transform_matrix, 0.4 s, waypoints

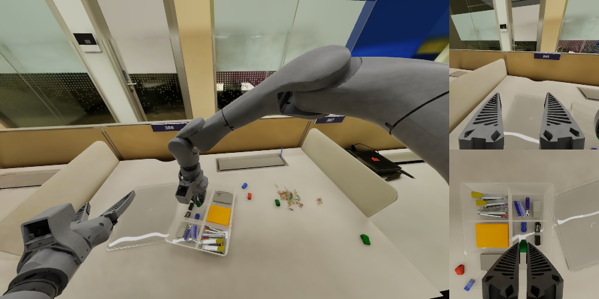R 364 147 77, 0 0 -100, 20 98 0, 17. L 285 411 234, 86 32 -39, 35 -94 0, 119. Base. Camera 56 27 631, 78 0 -62, 0 -100 0
right matrix: -0.980 0.200 0.000 0.364 0.200 0.980 -0.001 0.147 0.000 -0.001 -1.000 0.077; gripper: 0.017
left matrix: 0.369 0.352 0.860 0.285 0.136 -0.936 0.325 0.411 0.919 -0.002 -0.393 0.234; gripper: 0.119
base: 0.000 0.000 0.000

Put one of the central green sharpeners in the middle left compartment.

right matrix: -0.986 0.169 0.006 0.369 0.169 0.986 0.002 0.147 -0.006 0.003 -1.000 0.040; gripper: 0.004
left matrix: 0.369 0.353 0.860 0.285 0.135 -0.936 0.326 0.410 0.920 -0.004 -0.393 0.234
base: 0.000 0.000 -0.001
